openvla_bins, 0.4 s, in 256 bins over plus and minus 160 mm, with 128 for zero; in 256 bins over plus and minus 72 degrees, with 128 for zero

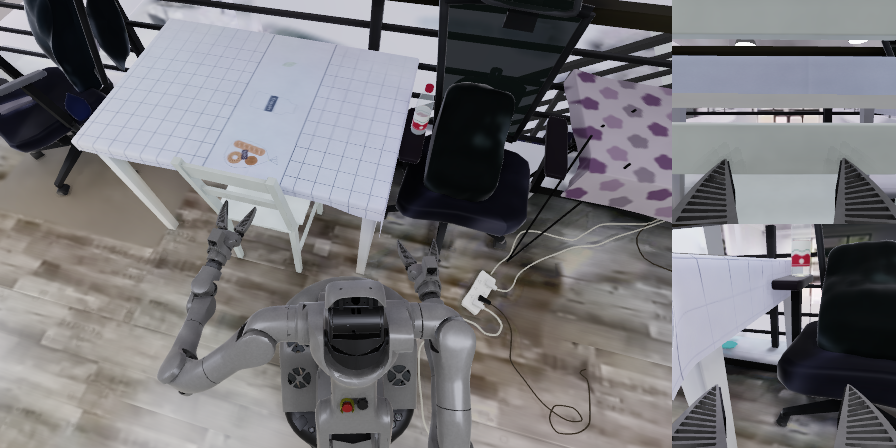R 294 69 1304, -3 -68 73, 100 -2 2, 119. L -372 -67 1378, 26 -86 45, 97 22 -14, 108. Camera 1053, -1 -47 -88

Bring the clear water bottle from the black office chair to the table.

142 59 107 147 131 132 252 169 162 88 140 132 110 144
